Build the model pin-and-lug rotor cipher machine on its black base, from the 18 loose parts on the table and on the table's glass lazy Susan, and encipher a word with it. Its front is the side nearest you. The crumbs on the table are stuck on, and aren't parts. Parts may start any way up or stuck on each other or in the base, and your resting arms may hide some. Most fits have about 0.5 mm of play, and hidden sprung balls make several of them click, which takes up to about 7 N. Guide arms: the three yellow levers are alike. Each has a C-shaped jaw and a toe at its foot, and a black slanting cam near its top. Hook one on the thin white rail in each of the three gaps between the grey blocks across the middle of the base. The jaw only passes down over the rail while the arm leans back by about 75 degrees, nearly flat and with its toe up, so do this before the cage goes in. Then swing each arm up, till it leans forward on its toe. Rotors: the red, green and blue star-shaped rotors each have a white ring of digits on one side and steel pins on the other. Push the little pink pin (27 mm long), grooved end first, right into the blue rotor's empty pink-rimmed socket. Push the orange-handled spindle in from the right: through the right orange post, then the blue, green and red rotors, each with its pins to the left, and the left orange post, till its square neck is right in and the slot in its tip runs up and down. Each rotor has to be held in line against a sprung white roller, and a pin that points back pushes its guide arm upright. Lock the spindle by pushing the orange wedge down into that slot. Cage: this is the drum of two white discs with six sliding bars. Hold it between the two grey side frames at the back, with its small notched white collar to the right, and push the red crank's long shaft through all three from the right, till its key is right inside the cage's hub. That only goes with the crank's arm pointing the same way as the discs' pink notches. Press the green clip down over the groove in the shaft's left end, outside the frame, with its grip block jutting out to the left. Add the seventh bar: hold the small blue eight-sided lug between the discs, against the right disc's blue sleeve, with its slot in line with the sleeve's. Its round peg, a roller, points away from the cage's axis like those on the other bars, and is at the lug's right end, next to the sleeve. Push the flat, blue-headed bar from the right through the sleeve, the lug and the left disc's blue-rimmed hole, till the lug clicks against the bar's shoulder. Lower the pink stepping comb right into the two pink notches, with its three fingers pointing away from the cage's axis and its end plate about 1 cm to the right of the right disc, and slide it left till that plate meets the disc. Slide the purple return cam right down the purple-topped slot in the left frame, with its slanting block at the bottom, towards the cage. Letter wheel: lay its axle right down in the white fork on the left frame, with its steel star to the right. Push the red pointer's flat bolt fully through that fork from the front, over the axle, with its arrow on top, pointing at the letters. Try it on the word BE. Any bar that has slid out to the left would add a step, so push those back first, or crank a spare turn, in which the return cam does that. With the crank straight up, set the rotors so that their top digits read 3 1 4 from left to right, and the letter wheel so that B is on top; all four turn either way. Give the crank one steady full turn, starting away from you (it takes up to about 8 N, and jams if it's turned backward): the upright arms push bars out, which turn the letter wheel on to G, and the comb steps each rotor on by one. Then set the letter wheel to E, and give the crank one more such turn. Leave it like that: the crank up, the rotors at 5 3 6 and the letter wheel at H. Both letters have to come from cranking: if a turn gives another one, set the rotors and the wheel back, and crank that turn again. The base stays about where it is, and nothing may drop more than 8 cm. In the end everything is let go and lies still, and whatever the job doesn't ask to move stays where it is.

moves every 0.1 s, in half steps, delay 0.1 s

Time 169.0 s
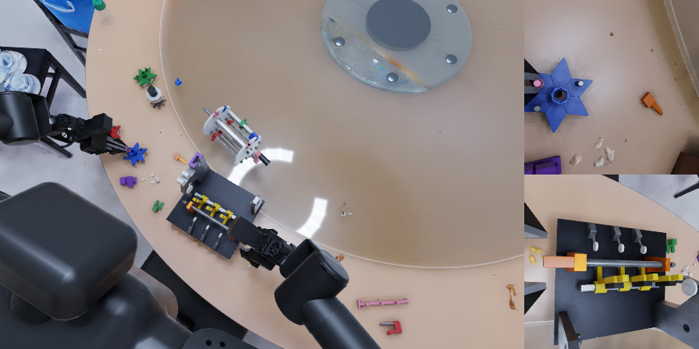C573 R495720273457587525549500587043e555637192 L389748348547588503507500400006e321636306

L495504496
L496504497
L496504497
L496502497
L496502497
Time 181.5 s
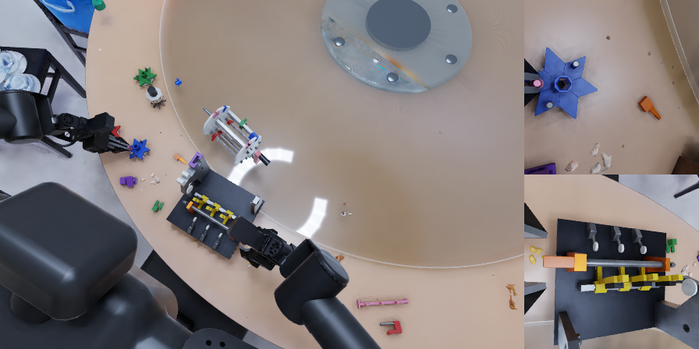C573 R495720273457587525549500587043e555637192 L391749349549587504506501400006e322636308

L479518486497500506495
L479518486497500506495
L479518486497500506495
L479518486497500506495
L479518486497500506495
L489494492497500504495
L499472498500500500495
L505474504
L510486506
hold
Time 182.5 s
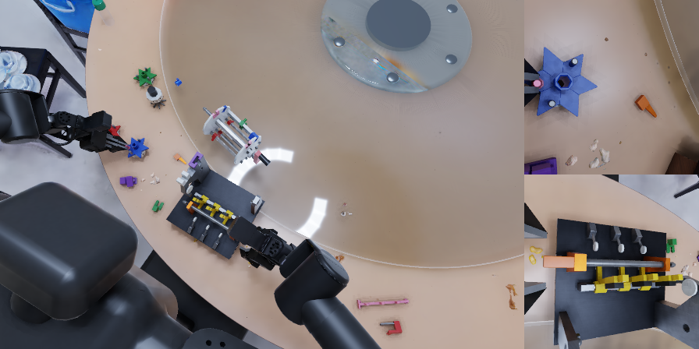C573 R495720273457587525549500587043e555637192 L390746349548587504507501400006e320636304

hold
hold
L495500496
L492500493499500503495
L492498493
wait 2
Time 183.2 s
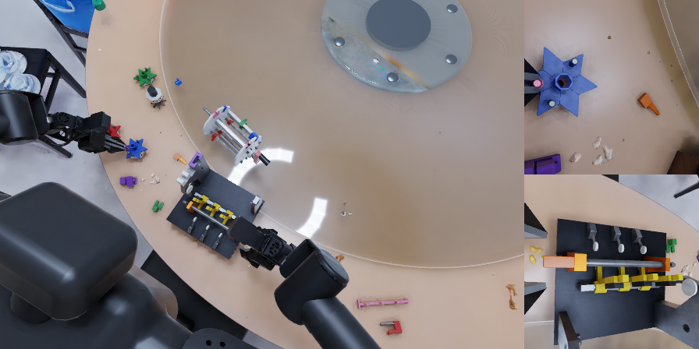C573 R495720273457587525549500587043e555637192 L389745348547588504507501400006e320636304

hold
hold
L503504501
L504508503
L502506504
hold
